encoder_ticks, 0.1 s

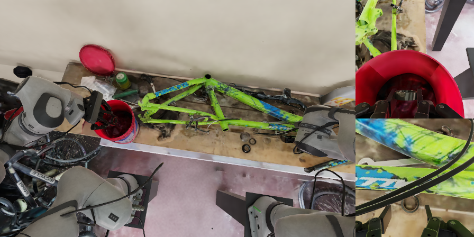R joints 12 8 -17 -156 99 173 -111, 376 -445 48, 30 5 -95, 15 -99 -1, 56. L joints -24 -40 61 -159 7 121 110, 296 425 197, 0 -53 -85, -100 0 1, 35. Camera 103 100 1007, 29 4 -96, 15 -99 0
2183,2141,1860,273,3172,4020,786,56,1776,1593,2744,245,2126,3421,3302,35

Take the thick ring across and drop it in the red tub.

2183,2141,1858,273,3171,4020,785,56,1776,1592,2744,246,2125,3419,3301,0
